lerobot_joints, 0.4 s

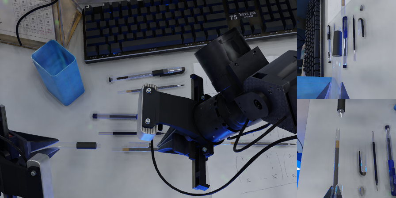R joints 35 101 69 -28 -30 -44, 284 13 100, 1 65 -76, 100 -3 -1, 3. L joints -2 70 22 9 41 93, 289 189 97, 56 -68 -47, -63 2 -78, 10. Camera -5 0 715, 52 5 -85, 1 -100 -6
{"right_j1.pos": 35.0, "right_j2.pos": 101.1, "right_j3.pos": 68.7, "right_j4.pos": -28.1, "right_j5.pos": -29.9, "right_j6.pos": -44.5, "right_grip.pos": 4, "left_j1.pos": -1.6, "left_j2.pos": 70.4, "left_j3.pos": 21.6, "left_j4.pos": 8.5, "left_j5.pos": 41.1, "left_j6.pos": 93.1, "left_grip.pos": 11}

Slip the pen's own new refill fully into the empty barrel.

{"right_j1.pos": 35.2, "right_j2.pos": 101.5, "right_j3.pos": 69.5, "right_j4.pos": -27.7, "right_j5.pos": -30.2, "right_j6.pos": -44.6, "right_grip.pos": 0, "left_j1.pos": -1.6, "left_j2.pos": 70.4, "left_j3.pos": 21.6, "left_j4.pos": 8.5, "left_j5.pos": 41.1, "left_j6.pos": 93.1, "left_grip.pos": 0}
